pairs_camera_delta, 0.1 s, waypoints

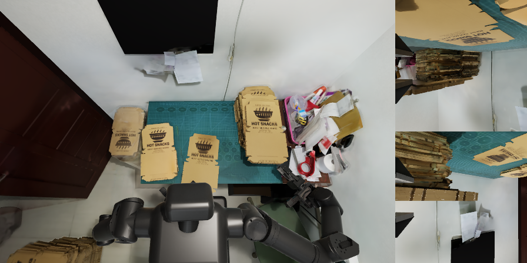R 460 201 1028, -63 -72 29, -2 -36 -93, 41. L -26 312 1116, 65 -72 24, -2 -33 -94, 32. Camera 1237, -1 -36 -93

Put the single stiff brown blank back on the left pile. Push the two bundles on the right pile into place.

R: position x=-16 y=+8 z=+1 rotation rx=+0.4 ry=+0.8 rz=+4.1 grip=-5 | L: position x=-2 y=+36 z=+3 rotation rx=+1.8 ry=+2.1 rz=+2.8 grip=-4
